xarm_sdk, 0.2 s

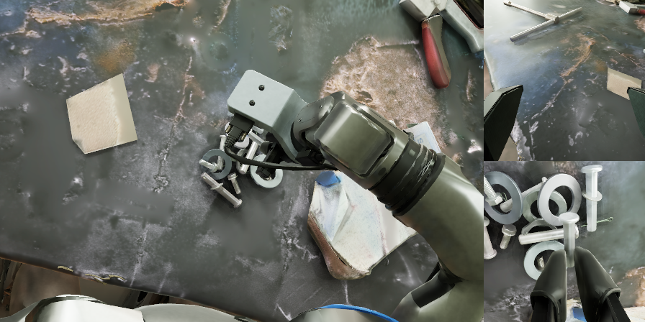R 253 -33 35, 1 0 -100, 96 -27 0, 7. L 162 341 136, 83 -49 -28, -49 -87 4, 82. Camera 72 245 705, 21 -34 -92, 27 -88 39
right.set_servo_cartesian([252.8, -33.2, 35.0, 179.8, -0.2, 74.3])
right.set_gripper_position(71)
left.set_servo_cartesian([161.9, 340.6, 136.0, 171.7, -73.7, -21.8])
left.set_gripper_position(850)

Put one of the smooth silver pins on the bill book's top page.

right.set_servo_cartesian([254.8, -34.4, 54.4, 179.2, -0.1, 73.9])
right.set_gripper_position(0)
left.set_servo_cartesian([161.9, 340.5, 136.1, 171.8, -73.7, -21.8])
